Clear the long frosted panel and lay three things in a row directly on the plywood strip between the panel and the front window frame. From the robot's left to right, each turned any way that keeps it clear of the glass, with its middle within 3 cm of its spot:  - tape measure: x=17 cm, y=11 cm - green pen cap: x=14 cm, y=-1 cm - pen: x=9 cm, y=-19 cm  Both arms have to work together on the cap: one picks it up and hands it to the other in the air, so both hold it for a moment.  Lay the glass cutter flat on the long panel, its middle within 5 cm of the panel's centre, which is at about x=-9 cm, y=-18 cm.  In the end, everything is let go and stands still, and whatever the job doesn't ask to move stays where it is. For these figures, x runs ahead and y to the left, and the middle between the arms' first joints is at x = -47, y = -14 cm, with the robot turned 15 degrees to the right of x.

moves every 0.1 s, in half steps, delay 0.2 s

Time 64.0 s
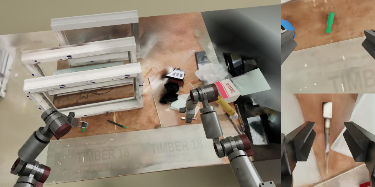C560 R563797380509598515507485599039e583733315 L407780359502597524600501490081e374726294

R496504500498500500492
R496502502
R496504500
R496504500500500502500
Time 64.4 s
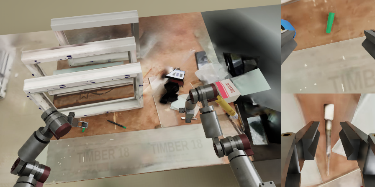C560 R562798379509599514507486599028e583732315 L407780359502597524600501490081e374726294

R498504500
R498504500e488498497
R496504500498500502500e484498496
R494506497
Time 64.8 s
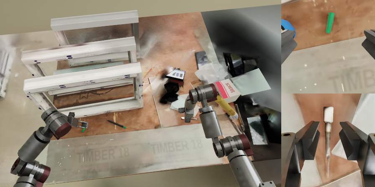C560 R561799380508599514507486599028e582732315 L407780359502597524600501490081e374726294

R496504500
R496504500
R496504500
R498504500
